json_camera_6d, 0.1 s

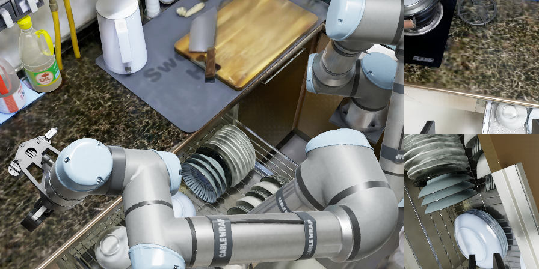R 175 224 1478, -50 4 87, 25 96 10, 19. L -299 133 1034, -42 29 86, 55 -67 50, 88. Camera 1337, 0 -58 -81
{"right": {"position": [0.175, 0.224, 1.478], "rotation": [0.830, -0.267, 0.490, 0.251, 0.963, 0.100], "gripper": 0.019}, "left": {"position": [-0.299, 0.133, 1.034], "rotation": [-0.725, -0.677, -0.122, 0.546, -0.674, 0.497], "gripper": 0.088}}

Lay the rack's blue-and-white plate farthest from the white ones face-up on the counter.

{"right": {"position": [0.083, 0.198, 1.543], "rotation": [0.946, 0.062, 0.318, -0.064, 0.998, -0.004], "gripper": 0.019}, "left": {"position": [-0.299, 0.133, 1.034], "rotation": [-0.725, -0.678, -0.122, 0.546, -0.674, 0.497], "gripper": 0.088}}
